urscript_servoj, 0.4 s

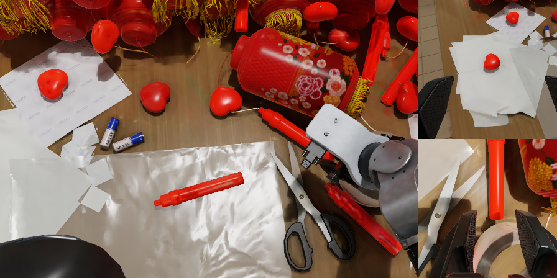R joints 31 -81 -33 -22 39 41 42, 216 -297 68, 44 19 -87, 66 -73 18, 34. L joints 35 64 100 -38 -58 85 -63, 165 277 219, 75 -30 -59, -38 -93 0, 82. Camera 42 -97 751, 31 -5 -95, -18 -98 -1
servoj([0.5425, -1.4113, -0.5804, -0.3902, 0.6812, 0.7187, 0.7397]) # right
rq_move(150) # right
servoj([0.6081, 1.1208, 1.7440, -0.6573, -1.0090, 1.4844, -1.0971]) # left
rq_move(0) # left

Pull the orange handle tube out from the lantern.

servoj([0.5388, -1.4108, -0.5917, -0.3933, 0.6747, 0.7144, 0.7417]) # right
